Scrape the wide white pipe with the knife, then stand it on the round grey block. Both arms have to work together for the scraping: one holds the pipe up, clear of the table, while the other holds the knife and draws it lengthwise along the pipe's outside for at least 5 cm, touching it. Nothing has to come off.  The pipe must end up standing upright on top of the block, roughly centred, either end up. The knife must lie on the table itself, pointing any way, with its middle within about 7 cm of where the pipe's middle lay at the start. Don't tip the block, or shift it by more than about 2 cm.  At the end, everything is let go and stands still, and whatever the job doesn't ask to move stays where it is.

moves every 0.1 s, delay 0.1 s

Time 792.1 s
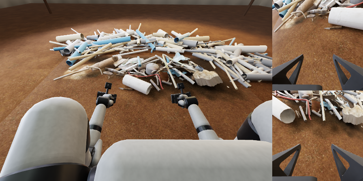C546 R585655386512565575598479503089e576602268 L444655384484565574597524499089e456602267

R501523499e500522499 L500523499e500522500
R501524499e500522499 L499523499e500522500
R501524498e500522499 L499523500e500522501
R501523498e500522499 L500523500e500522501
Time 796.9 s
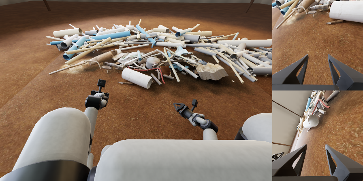C546 R573658365454527584556583503055e568610250 L440636369484565574597524500059e452605251

R491505482504503528500 L500502499
R491506483503502525500 L500502499
R494506484502501521500
R497503490502501514500
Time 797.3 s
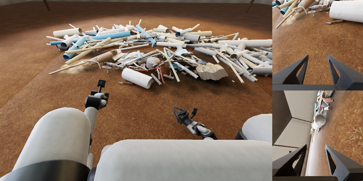C546 R570659358450506586522597506055e566610249 L440636369484565574597524500059e451605251

R499503494501501508500
R500501497501501504500
hold
hold
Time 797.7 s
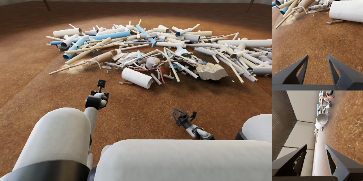C546 R569660355450500586512599507055e566610249 L440636369484565574597524500059e451605251

hold
B504497504
B507493508
B510490511
B513488513
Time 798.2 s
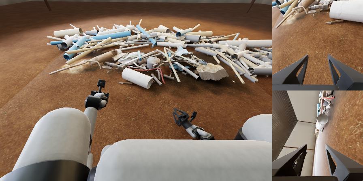C546 R569660355450499587511599508055e566610249 L440636368484565574597524500059e451605251

B513487514
B513487514
B513486514
B513486514
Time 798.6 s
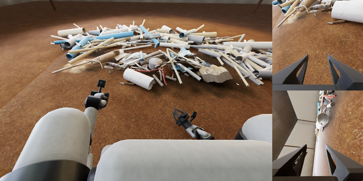C546 R569660355450499587511599508055e566610249 L440636368484565574597524500059e451605251

B514486514
B514487514
B514487514
B513487514
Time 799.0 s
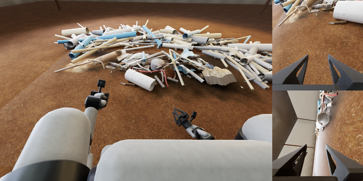C546 R569660355450499587511599508055e566610249 L440636368484565574597524500059e451605251

B513487514
B513486514
B513486514
B513486513
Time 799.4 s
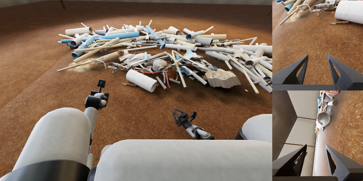C546 R569660355450499587511599508055e566610249 L440636368484565574597524500059e451605251

B513486513
B513487514
B513487514
B514487514
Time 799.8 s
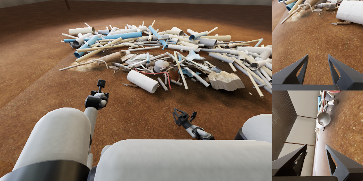C546 R569660355450499587511599508055e566610249 L440636368484565574597524500059e451605251

B514487514
B514486514
B513486514
B513486514
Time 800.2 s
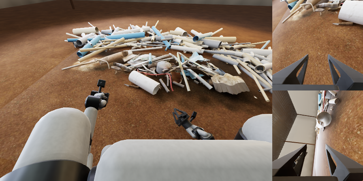C546 R569660355450499587511599508055e566610249 L440636368484565574597524500059e451605251

B513486514
B513487514
B513487514
B513487514
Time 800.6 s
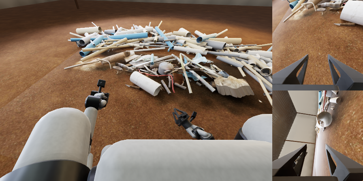C546 R569660355450499587511599508055e566610249 L440636368484565574597524500059e451605251

B513486514
B513486514
B513486514
B513486514
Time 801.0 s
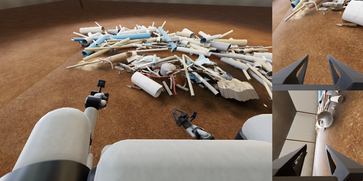C546 R569660355450499587511599508055e566610249 L440636368484565574597524500059e451605251

B513487513
B513487513
B513487514
B513486514
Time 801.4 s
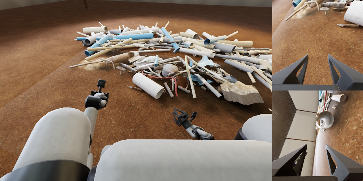C546 R569660355450499587511599508055e566610249 L440636368484565574597524500059e451605251

B513486514
B513486514
B514486514
B514487514
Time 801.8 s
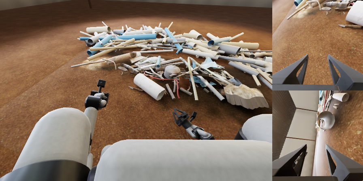C546 R569660355450499587511599508055e566610249 L440636368484565574597524500059e451605251

B513487514
B513487514
B513486514
B513486514
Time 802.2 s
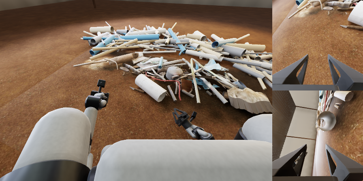C546 R569660355450499587511599508055e566610249 L440636368484565574597524500059e451605251

B513486514
B513486513
B513487513
B513487514
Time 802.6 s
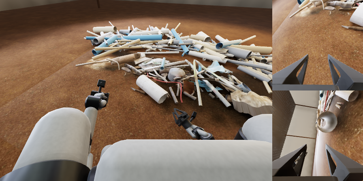C546 R569660355450499587511599508055e566610249 L440636368484565574597524500059e451605251

B513487514
B513486514
B513486514
B513486514
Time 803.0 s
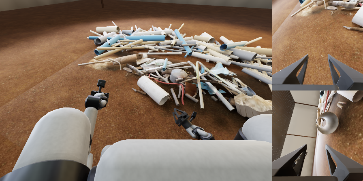C546 R569660355450499587511599508055e566610249 L440636368484565574597524500059e451605251

B513486514
B513487514
B513487514
B513487514
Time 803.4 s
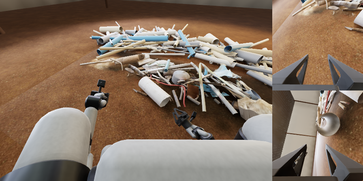C546 R569660355450499587511599508055e566610249 L440636368484565574597524500059e451605251

B513486514
B513486514
B513486514
B513486513
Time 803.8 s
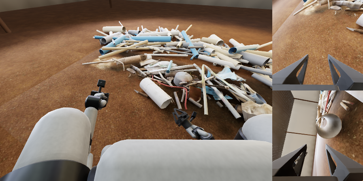C546 R569660355450499587511599508055e566610249 L440636368484565574597524500059e451605251

B513487514
B513487514
B513487514
B513486514
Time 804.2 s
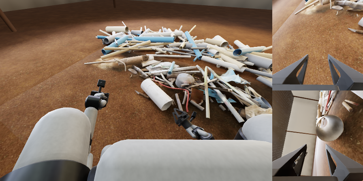C546 R569660355450499587511599508055e566610249 L440636368484565574597524500059e451605251

B513486514
B513486514
B509490509
B506493505
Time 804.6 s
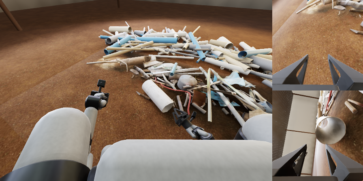C546 R569660355450499587511599508055e565610249 L440636368484565574597524500059e451605251

hold
hold
hold
hold
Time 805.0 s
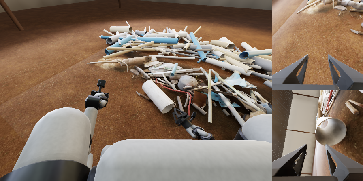C546 R569660355450499587511599508055e566610249 L440636368484565574597524500059e451605251

hold
R498501505
R496501510
R490502521499500500495
R488498533500500499495
R483498539500500499493
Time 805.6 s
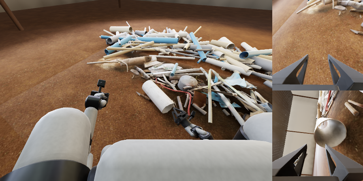C546 R568661360451499587510599507052e565609253 L440636368484565574597524500059e451605251

R483499540
R485500535500500499494
R487499531
R491499522
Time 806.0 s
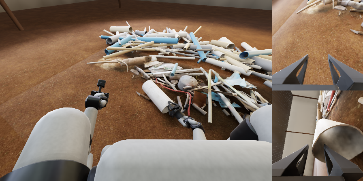C546 R562660374452499588510599507043e565606266 L440636368484565574597524500059e451605251

R493499514
R496499507500499499460
R497501502500499500460
R498503500500499500475
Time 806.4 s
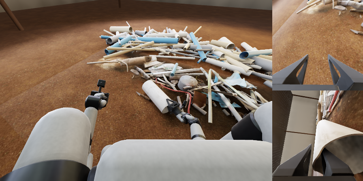C546 R560659379452498588510599507017e565604271 L440636368484565574597524500059e451605251

R499505499499500499493
R499505499498500498495
R500505499498499498495
R500505500499499498495
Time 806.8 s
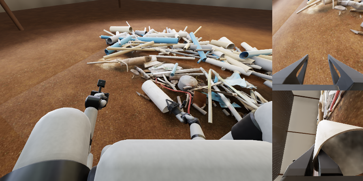C546 R560658380452497588509599508006e565604272 L440636368484565574597524500059e451605251

R500504499
R499505498
R499503499
R500503499
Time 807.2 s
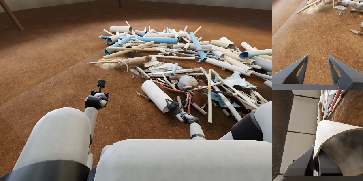C546 R559658380452497587510599508006e565604272 L440636368484565574597524500059e451605251

R499503500
R499503500
R500503499
R500503498
R500503498
R500503498
R500503498
R500503499
R500503499
R501493499500499499495
R502484499500497497495
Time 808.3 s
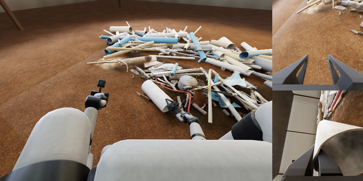C546 R559658380451498587511599508006e565604272 L440636368484565574597524500059e451605251

R503464500501492493495
R505445504504488490495
R507434506506485486496
R507427508508484486496
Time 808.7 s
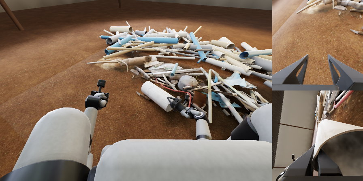C546 R560648377440509580524597507005e568605267 L440636368484565574597524500059e451605251

R506418513510482485496
R506412516512480485496
R504411516513478484496
R504413513512477483496
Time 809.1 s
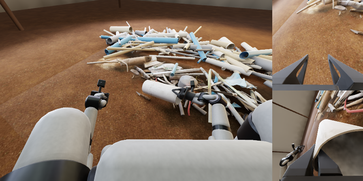C546 R564626378425524562544588519005e582599270 L440636368484565574597524500059e451605251

R504415511511477483496
R504415510511477483496
R503421510511476484496
R504428509510477485496
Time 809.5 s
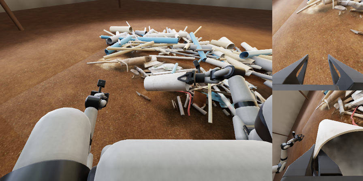C546 R567602380419543539557571541005e599579280 L440636368484565574597524500059e451605251

R505440508510478485496
R504449507509478484496
R502457507509478484496 L504505500499498497500
R499462507509477485496 L508510499497497494500
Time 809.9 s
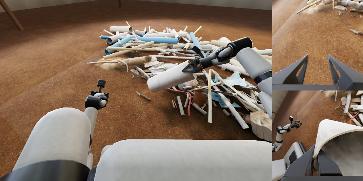C546 R571590381425563517558552563005e607553288 L441636368484566574597523500059e452605252

R496468506508476485496 L517520500493493486500
R494471506507476484496 L523530499490489481500
R493472506507475484496 L528530501490487479500
R493473506507475484496e485466510 L529529502489486478500
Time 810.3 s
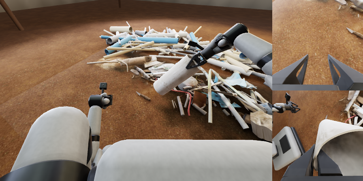C546 R575586382442582501547532582005e604539293 L448646367492576564600503509059e462607256

R493475505507475483496e485467508 L532531502489486478500e548498529
R494473506507476483496 L536530503490487478500
R496475506506477483496 L543531502490488478500
R494477505505477483496 L546531501490489478500
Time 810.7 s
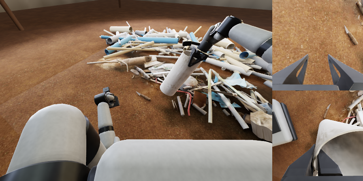C546 R578583383469595493524515596005e599529296 L460659366505586551593477530059e479606267

R494480504504480486496e487477503 L546528501491491481500
R494482504504483488496e487476501 L544524502492492485500e532484524
R493479506505488492496 L532515503495494490500e525486518
R492480506504492496496 L524506506498496493500
